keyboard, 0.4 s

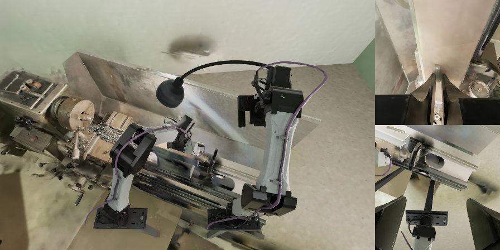R 233 628 380, 0 89 45, 100 0 0, 87. L -76 967 461, 4 98 19, -32 19 -93, 8. Camera 925, 0 86 51, 100 0 0

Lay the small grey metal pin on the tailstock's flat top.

L> r1 z17
